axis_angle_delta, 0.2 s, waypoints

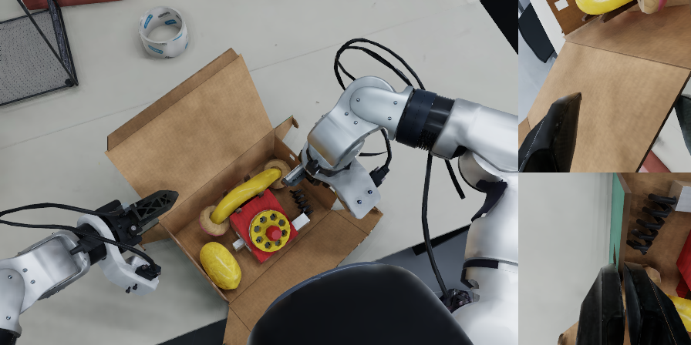R 276 -116 66, 8 1 -100, -35 93 -2, 2. L 299 108 117, 35 -77 -54, 16 61 -77, 54. Camera 94 45 674, 34 -13 -93, -36 -93 0

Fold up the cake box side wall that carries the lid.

right position: -0.1 0.3 0.0; rotation: 0.88 0.35 -0.33 0.8; gripper: 0.0
left position: -0.2 -0.3 0.1; rotation: -0.58 -0.01 -0.81 1.1
